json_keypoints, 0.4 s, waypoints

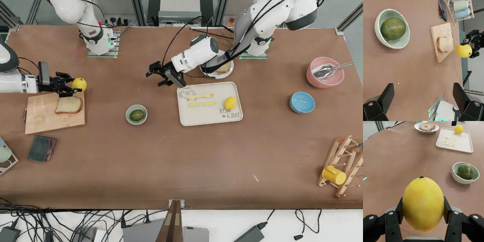R 395 -513 190, -27 79 -55, 93 36 5, 61. L 383 -129 219, 15 -82 -55, -14 -57 81, 88. Camera 884 8 1035, -33 1 -95, 0 100 1
{"right": {"points": [427.4, -608.0, 255.3, 356.6, -527.4, 187.8, 432.7, -498.4, 191.9]}, "left": {"points": [365.3, -30.8, 285.8, 375.5, -160.1, 263.0, 390.3, -98.2, 175.6]}}

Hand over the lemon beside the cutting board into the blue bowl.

{"right": {"points": [431.4, -544.9, 247.5, 382.2, -446.3, 195.8, 421.8, -434.7, 196.7]}, "left": {"points": [360.4, -81.4, 317.4, 383.4, -209.6, 298.2, 383.7, -150.3, 207.7]}}
